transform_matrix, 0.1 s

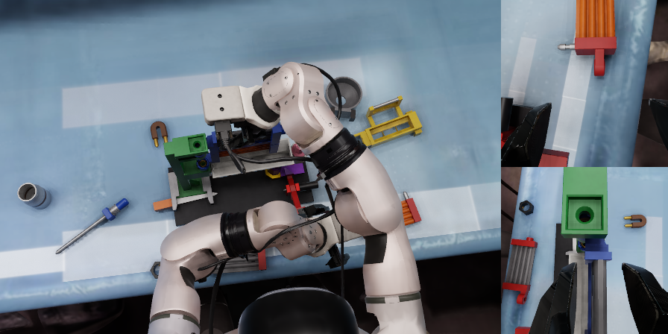R 347 54 236, -5 61 -79, 100 8 0, 34. L 198 -126 73, 12 -48 -87, -97 -24 0, 80. Camera 86 37 952, 28 -3 -96, -10 -100 0
right matrix: -0.063 0.997 -0.046 0.347 0.786 0.079 0.613 0.054 0.615 0.002 -0.789 0.236; gripper: 0.034
left matrix: 0.206 -0.972 0.117 0.198 -0.846 -0.237 -0.477 -0.126 0.491 -0.001 -0.871 0.073; gripper: 0.080

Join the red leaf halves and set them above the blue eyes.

right matrix: -0.063 0.997 -0.045 0.347 0.786 0.078 0.613 0.054 0.615 0.003 -0.789 0.236
left matrix: 0.192 -0.977 0.091 0.202 -0.876 -0.212 -0.433 -0.141 0.443 0.003 -0.897 0.062; gripper: 0.081
